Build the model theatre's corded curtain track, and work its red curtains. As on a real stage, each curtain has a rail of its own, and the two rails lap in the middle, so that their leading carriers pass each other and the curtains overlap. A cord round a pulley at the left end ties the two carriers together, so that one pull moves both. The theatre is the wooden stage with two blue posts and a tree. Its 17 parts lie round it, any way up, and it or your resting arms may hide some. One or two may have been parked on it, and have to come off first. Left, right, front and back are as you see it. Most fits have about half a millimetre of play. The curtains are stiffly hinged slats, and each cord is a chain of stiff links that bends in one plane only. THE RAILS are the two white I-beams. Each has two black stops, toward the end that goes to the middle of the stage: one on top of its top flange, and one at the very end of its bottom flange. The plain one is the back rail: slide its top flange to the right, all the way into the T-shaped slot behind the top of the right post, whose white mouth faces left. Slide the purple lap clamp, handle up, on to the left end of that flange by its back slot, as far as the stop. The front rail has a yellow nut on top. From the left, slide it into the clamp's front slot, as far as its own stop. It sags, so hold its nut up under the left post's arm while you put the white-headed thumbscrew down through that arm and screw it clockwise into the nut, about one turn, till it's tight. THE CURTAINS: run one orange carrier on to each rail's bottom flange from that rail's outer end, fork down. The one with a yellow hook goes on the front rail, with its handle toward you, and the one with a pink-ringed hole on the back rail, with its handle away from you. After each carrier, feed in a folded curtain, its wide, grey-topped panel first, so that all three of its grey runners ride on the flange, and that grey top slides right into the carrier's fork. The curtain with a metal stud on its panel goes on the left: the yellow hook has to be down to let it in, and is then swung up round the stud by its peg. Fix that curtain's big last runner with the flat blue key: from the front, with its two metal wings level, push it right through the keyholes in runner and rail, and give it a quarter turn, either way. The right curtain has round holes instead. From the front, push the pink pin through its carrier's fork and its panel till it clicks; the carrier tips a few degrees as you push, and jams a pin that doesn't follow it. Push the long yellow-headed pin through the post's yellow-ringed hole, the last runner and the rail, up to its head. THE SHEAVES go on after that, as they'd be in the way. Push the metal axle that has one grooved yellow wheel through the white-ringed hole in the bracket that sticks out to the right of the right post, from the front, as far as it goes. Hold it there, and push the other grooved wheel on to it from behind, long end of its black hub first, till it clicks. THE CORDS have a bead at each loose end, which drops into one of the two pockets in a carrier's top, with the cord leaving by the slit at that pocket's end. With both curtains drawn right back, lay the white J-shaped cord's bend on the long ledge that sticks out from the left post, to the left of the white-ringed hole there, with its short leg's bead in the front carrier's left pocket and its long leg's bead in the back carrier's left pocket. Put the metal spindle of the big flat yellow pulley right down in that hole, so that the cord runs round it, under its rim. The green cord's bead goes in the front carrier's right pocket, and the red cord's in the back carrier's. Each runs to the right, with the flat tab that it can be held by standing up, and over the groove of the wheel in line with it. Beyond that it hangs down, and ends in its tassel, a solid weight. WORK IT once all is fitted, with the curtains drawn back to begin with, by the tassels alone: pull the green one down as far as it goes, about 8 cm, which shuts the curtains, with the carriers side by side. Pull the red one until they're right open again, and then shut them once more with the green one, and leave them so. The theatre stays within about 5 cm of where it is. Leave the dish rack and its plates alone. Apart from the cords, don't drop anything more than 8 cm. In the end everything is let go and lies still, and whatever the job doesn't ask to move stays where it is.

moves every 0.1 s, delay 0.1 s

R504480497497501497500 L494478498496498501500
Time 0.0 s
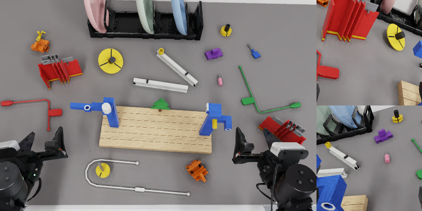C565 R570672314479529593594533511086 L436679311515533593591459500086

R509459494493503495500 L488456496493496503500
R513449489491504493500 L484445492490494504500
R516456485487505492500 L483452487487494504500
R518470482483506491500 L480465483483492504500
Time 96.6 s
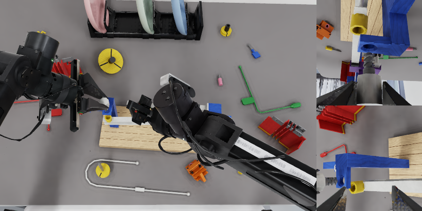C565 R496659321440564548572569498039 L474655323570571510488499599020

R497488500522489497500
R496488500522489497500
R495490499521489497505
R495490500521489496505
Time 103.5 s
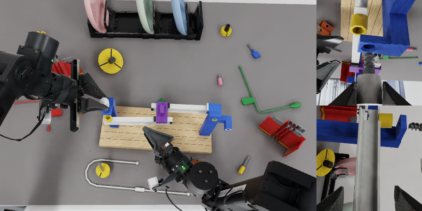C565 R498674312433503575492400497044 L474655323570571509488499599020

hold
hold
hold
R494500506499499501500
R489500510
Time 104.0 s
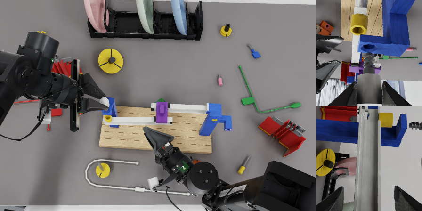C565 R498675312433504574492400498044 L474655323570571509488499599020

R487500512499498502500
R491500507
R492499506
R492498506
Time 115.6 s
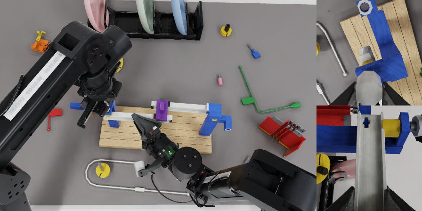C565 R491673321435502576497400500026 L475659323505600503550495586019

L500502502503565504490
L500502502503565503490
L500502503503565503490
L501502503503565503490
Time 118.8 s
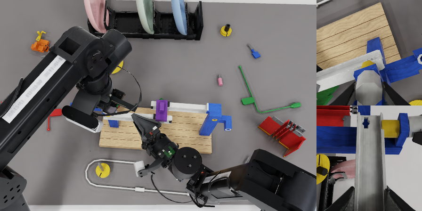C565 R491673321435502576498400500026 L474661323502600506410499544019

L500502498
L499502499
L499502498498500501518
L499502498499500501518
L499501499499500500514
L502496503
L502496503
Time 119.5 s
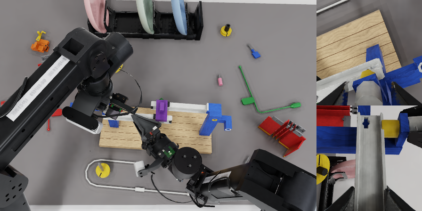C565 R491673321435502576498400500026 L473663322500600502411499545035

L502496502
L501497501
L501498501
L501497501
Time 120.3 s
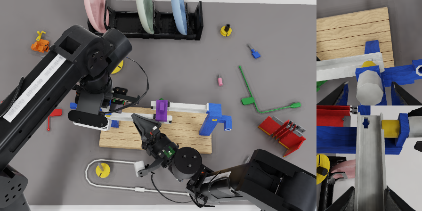C565 R491673321435502576498400500026 L474661322501600504401501514035

L500501499497438498500
L500501500498438498500
L500501500498438498500
L500501499497439497500
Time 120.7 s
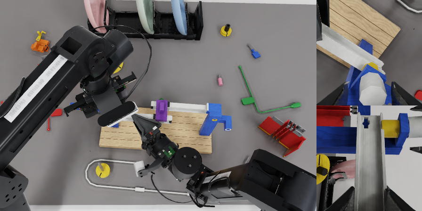C565 R491673321435502576498400500026 L474661321501600503419502441035

L500501499497439497500
L501501500497438497500
L501501500498438497500
L501501500498438497500
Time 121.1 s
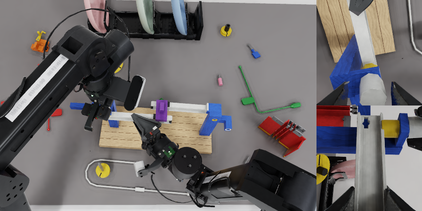C565 R491673321435502576498400500026 L475661321501600502482502402035

L502501500499460498500
L502501500499482499500
L502501501500495499500
hold
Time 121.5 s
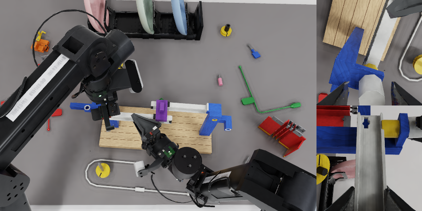C565 R491673321435502576498400500026 L475661321502600501526500403035

L502501501
L502500501
hold
hold
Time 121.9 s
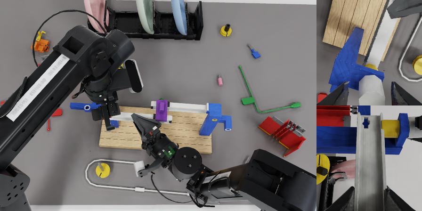C565 R491673321435502576498400500026 L475661321502600501526500404035

L501500500500500500465
L500500500500500500465
L500500500500500500479
L500500501500500500482
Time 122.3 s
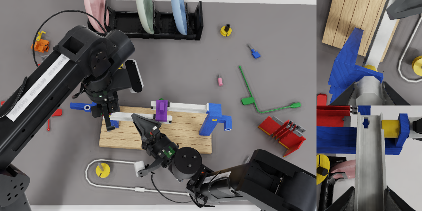C565 R491673321435502576498400500026 L476661321502600501526500404019

L500500501500500500482
L500500501500500500482
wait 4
L500500500501515501490
L500500500501530501490
L500501501502539502490
L500501501502541502490
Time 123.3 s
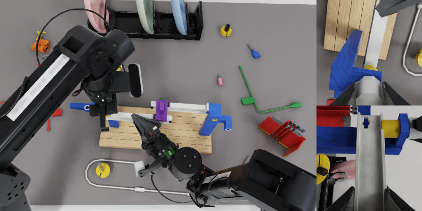C565 R491673321435502576498400500026 L475661321502600500506500400019

L500501501502542502490
L500501500502542502490
L500501501502542502490
L500501501502542502490
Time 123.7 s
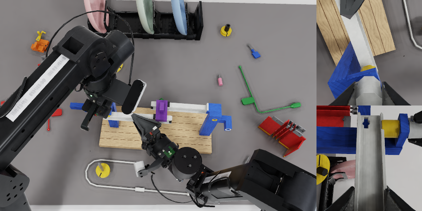C565 R491673321435502576498400500026 L475661321501600501457501410019

L500502501502542502490
L500502501502543502490
L500502501502544502490
L500502501502544502490
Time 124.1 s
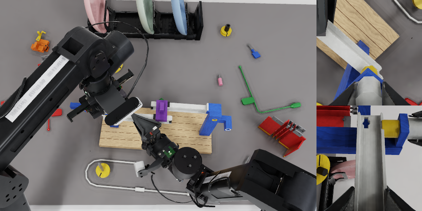C565 R491673321435502576498400500026 L474662321501600501419501441020

L500502501502545502490
L499502501502546502490
L500502501503547503490
L500502501502547503490
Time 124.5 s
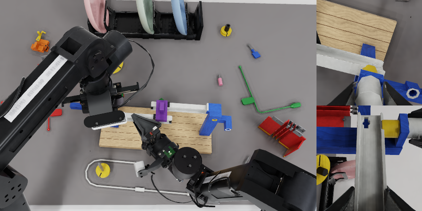C565 R491673321435502576498400500026 L474662321501600502401502486021

L500502501502546503490
L500502501502545502490
L500502501501529501490
L500502500501515501490
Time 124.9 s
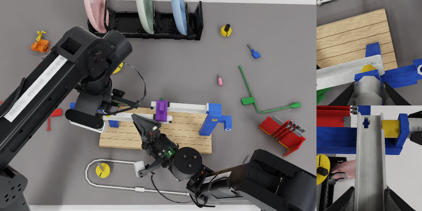C565 R491673321435502576498400500026 L474662322501600503407500536020

L500502500501508501490
L500502500501505501490
L500502500500505501490
L500502500500504501490
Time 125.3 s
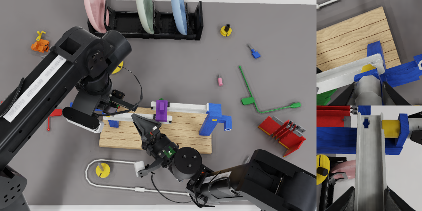C565 R491673321435502576498400500026 L474662322502600504409500541020

L500502500500504501490
L500502500500503501490
hold
hold
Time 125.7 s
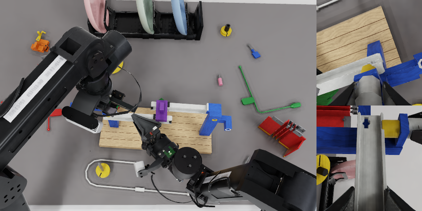C565 R491673321435502576498400500026 L474662322502600504410500544020

hold
R500500500500500500514 L500501500500500500515
R500500500500500500514 L500501500500500500515
R500500500500500500512 L499501500500498500512
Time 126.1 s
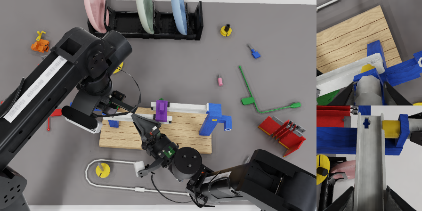C565 R491672321435501576498400499032 L474662322502600504412500547027

R501505500 L497500500500496501500
R501505500 L496500501499496501500
R500505500 L496500500499496501500
R500505499 L498500499
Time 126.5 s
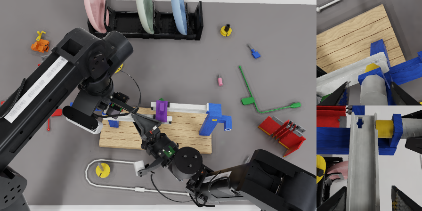C565 R490671321435500576499400499039 L475662322502600504412500547033

R505504494 L498496500500496500500
R510504489 L498492500501495500500
R512504487497500500500 L499489498501494499500
R511503486496500500500 L500486496501494498500
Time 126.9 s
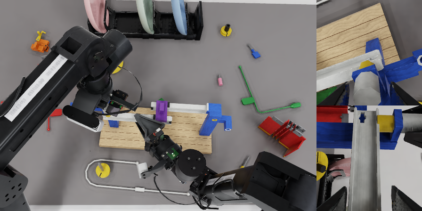C565 R493672319435501576498400500039 L474662323501600505409499542033

R511503485492500501500 L500484495501495497500
R511505484489500501500 L500482495502495496500
R509508487484500501496 L500480495503496495500
R507511489480500500500 L500479495504496494500
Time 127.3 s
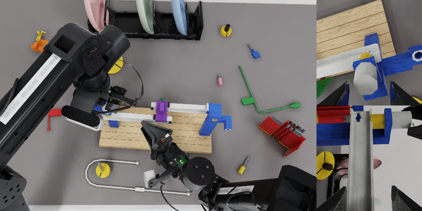C565 R497670314435506576501400508038 L473657323503600509407499536033

R509513488477501500495 L499480494504491493500
R511512487477502500500 L498480493503487491500
R516512486477504500495 L496483493502483489500
R520513484477505500500 L496486492501482489500
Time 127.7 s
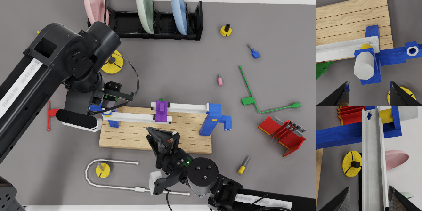C565 R501672310436523573503406533032 L472651322508599515403504524033

R522514484478506501500 L497488492500481488500
R523515484478507501500 L498488492500481488500
R522516486479508501500 L498488492500481488500
R520516488479509502500 L498488491500481487500
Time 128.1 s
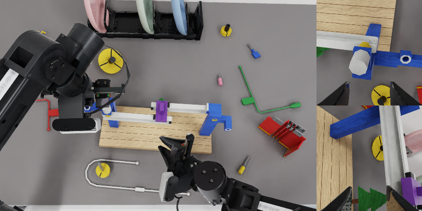C565 R510675305441541570509417556030 L469648319514597519401515500033

R519518489479509502500 L498489491500481487500
R518517490480509503500 L498488491500481486500
R517517490480509504500 L498488491499482486500
R516517491481509504500 L499488491499482486500
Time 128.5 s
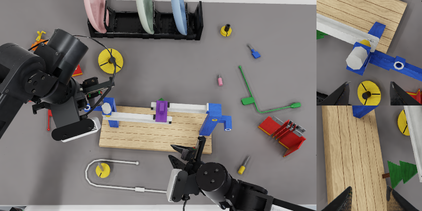C565 R517681302448556564519434573030 L466646317521595524407527476033

R515515491481510504500 L499489491499482486500
R515515490481511504500 L499489491499482485500
R516514490482512504500 L499489491499482485500
R517514489483513503500 L500489491499483485500
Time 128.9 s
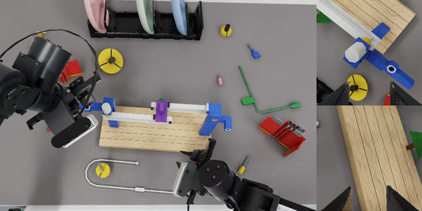C565 R523687299453568557532453582030 L464644314527592529420538454033

R517512488483513503500 L500489491498483484500
R518512488483513503500 L500489491498483484500
R518511487483514502500 L500490490498483483500
R518511486484514502500 L500490490499484483500
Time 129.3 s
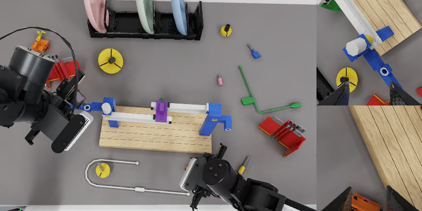C565 R530692296460577549547471583030 L462643311533588534439547436033

R518509486485515502500 L500490490499484483500
R519509486485515502500 L501489491498484483500
R519508485485516501500 L501490491498485483500
R519508484485516501500 L501490490498485482500
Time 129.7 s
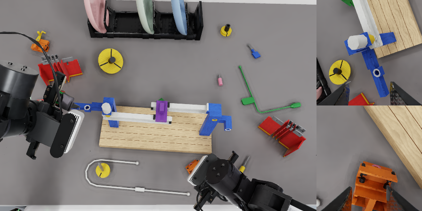C565 R537696292467585541563487577030 L460642308538583540463554424033

R519507484485516500500 L501490490498485482500
R519507484486516500500 L501490490498486481500
R512503489491510500500 L501491491498486481500
R505501494496505500500 L502491490498486481500
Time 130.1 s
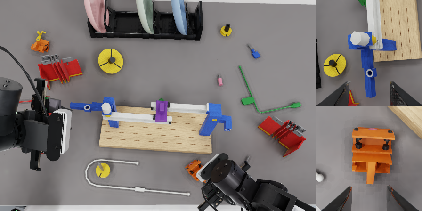C565 R544699287474591532577500564030 L458642304543577546490555417033

R501499498 L502490491497487481500
L502490491497487481500
L502491490498488481500
L502492490498488480500
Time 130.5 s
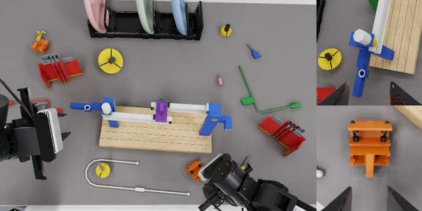C565 R545699286475592531579501561030 L457642301548571551516550415033

L502492491498488480500
L503491491498488480500
L503491491498489480500
L502492491497489479500
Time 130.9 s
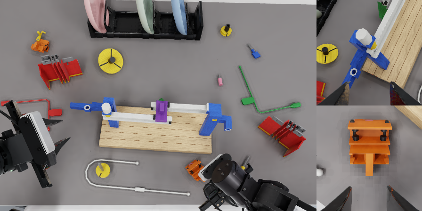C565 R545699286475592530579501561030 L456643298552564557541540418033

L502492491497490479500
L503492491498490479500
L503493491498491479500
L503493491498491479500
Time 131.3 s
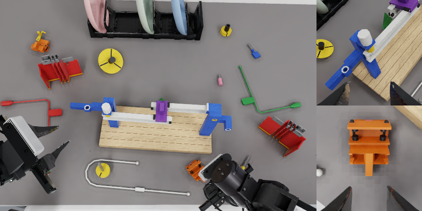C565 R545699286475592531579501561030 L455644296555555562561523425033

L503493491498492480500
L503493492498493480500
L503492494500496486500
L504492493500496485500
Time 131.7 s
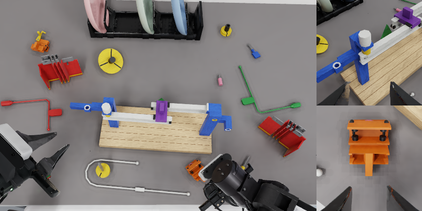C565 R545699286475592531579501561030 L455646294558547566574504433033

L503493493499495483500
L503492494500497486500
L504490495502500493500
L504489496504502497500
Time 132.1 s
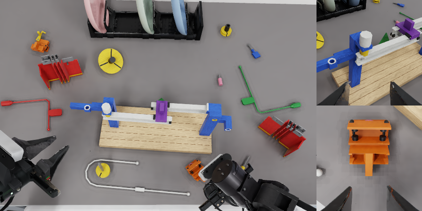C565 R545699286475592531579501561030 L455646293559542569579489439033

L503490497504502498500
L503490497504502498500
L503490497505502499500
L502492498504502499500
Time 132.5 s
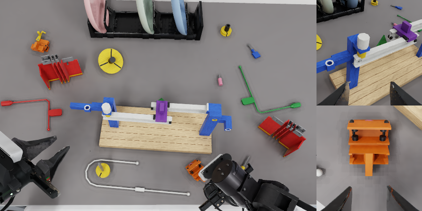C565 R545699286475592531579501561030 L455646292560540569578488438033

L501495499
L501497499
hold
hold
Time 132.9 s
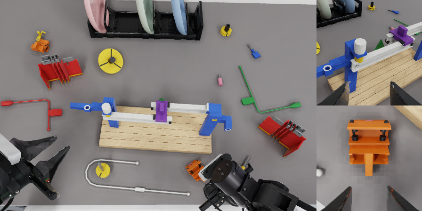C565 R545699286475592531579501561030 L455644292561538569577489437033

hold
hold
R497509504
R495516507499499499500
R494518507
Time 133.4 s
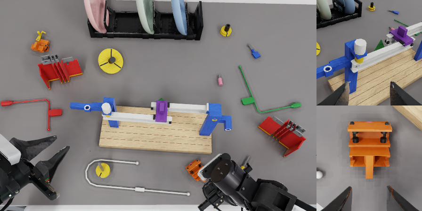C565 R545700287475592531579501561030 L455644292562538569577490437033

R495512504
R496510502
R497511502
R497511502
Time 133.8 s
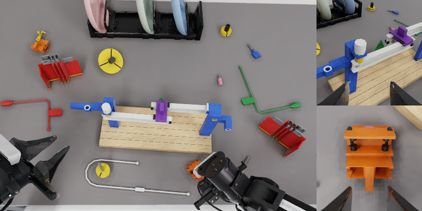C565 R543704289476592530579501561030 L455644292562538569577490437033

R497509501
R497508501
R498509501
R498509501
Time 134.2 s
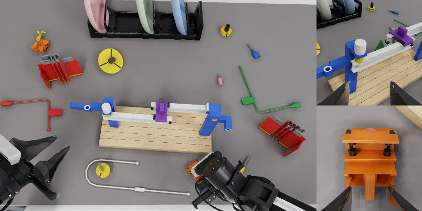C565 R542707290476592530579501561030 L455644292562538569577490437033

R498509500
R499506500
R500504499
R500503498
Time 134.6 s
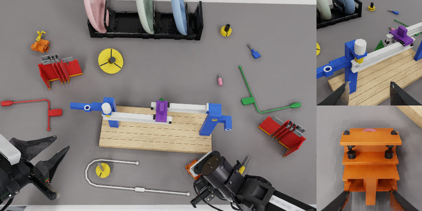C565 R542709291476592530579501561030 L455644292562538569577490437033

R500503498
R500503498
R500503498
R500502498
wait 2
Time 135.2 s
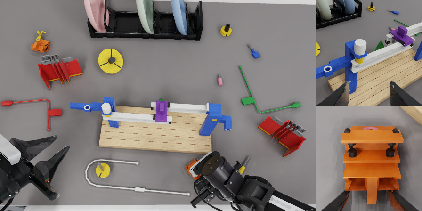C565 R542709290475592530579501562030 L455644292562538569577490437033

R500501500499500500471
R500500500499500500471
R500500500500500500485
R500499500500500500494
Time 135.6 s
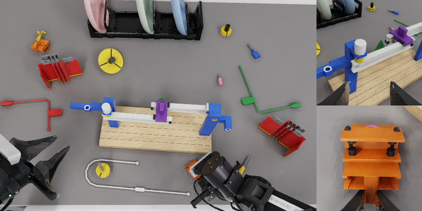C565 R542710290475593529579502562007 L455644292562538569577490437033

R500499501500500500494
R500500500500500500494
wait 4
R500488500
R500477500
R500471500
R502472499
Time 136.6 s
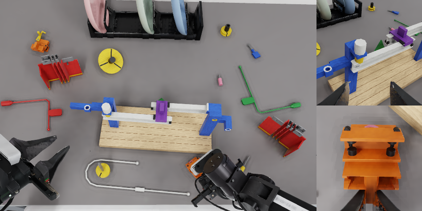C565 R542704291475592530579502562007 L455644292562538569577490437033

R503484498
R503495499
R503500499
hold
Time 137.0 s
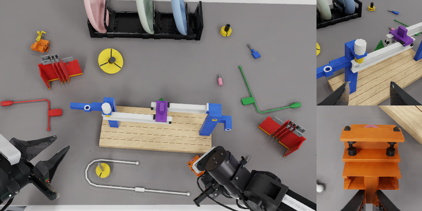C565 R542699290475592529578502562007 L455644292562538569577490437033

hold
hold
R504478508503495499494
R507456515505490499494
R511445515507486500494
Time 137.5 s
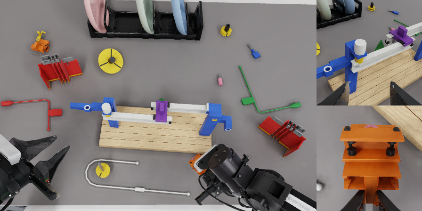C565 R543693292475592530577500564008 L455644292562538569577490437033

R515447508507484498494
R519449501508483497494
R520448497509482497494
R521450491510482496494
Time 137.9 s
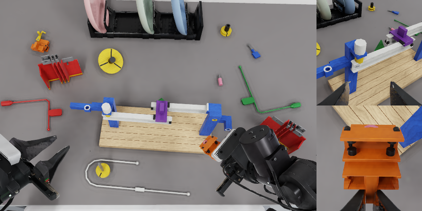C565 R549671297470588537566491575008 L455644292562538569577490437033

R520451487510483495494
R518460488510483493494
R515468492510483491494
R512479500509484488494
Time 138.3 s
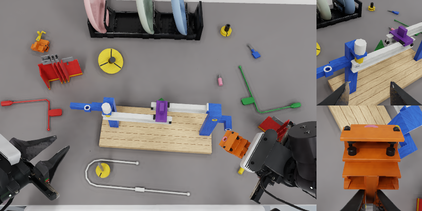C565 R557652294469584545549474583008 L455644292562538569577490437033

R511484506509484487494
R510490512508485486494
R508492515508485486494
R508495518507486485494
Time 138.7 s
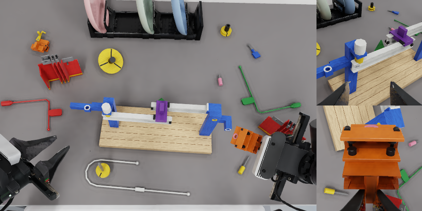C565 R561646297475583549529458586008 L455644292562538569577490437033

R510496521508487485494
R511497522507487484494
R511497522506487484494
R512497522505487483494
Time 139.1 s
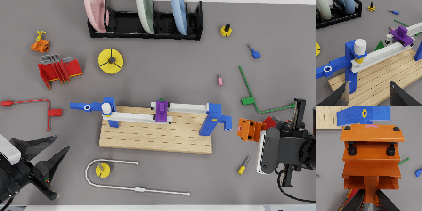C565 R565645304484583553506447585008 L455644292562538569577490437033

R513497522505487483494
R513498521504486483494
R513499521502486484494
R511501520501486484494
